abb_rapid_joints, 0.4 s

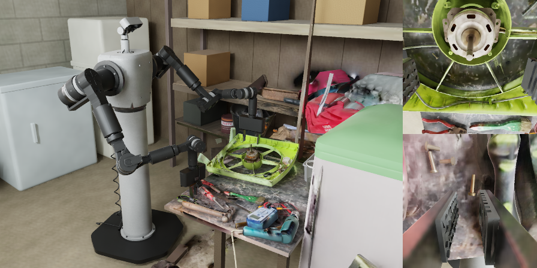R joints -58 78 43 -85 31 98 69, 442 -176 31, 1 0 -100, -40 -91 -1, 17. L joints -136 -92 134 -68 -29 104 -120, 637 239 190, 1 1 -100, 98 -21 0, 80. Camera 1031 -1677 936, -32 88 -34, 94 34 0
T_ROB_R: MoveAbsJ [-57.9,77.6,42.5,-85.0,31.1,98.1,68.8], vmax, fine, tool0;
T_ROB_R: g_MoveTo 16.6;
T_ROB_L: MoveAbsJ [-136.2,-92.5,134.4,-67.8,-28.9,103.8,-120.3], vmax, fine, tool0;
T_ROB_L: g_MoveTo 80.0;

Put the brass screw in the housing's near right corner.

T_ROB_R: MoveAbsJ [-58.0,77.7,42.3,-84.5,30.9,97.6,68.4], vmax, fine, tool0;
T_ROB_R: g_MoveTo 15.2;
